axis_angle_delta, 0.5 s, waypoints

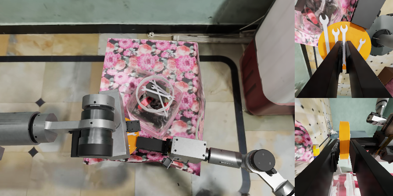R 340 -55 216, 17 98 -2, 1 2 100, 19. L 360 0 238, 1 0 -100, -99 -16 -1, 5. Camera 240 -89 917, 31 3 -95, 1 -100 -3

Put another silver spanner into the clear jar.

right position: 0.2 0.0 0.1; rotation: 0.77 -0.59 -0.23 0.5; gripper: 0.0
left position: 0.0 0.0 1.5; rotation: 0.15 0.80 -0.58 0.4; gripper: 0.2
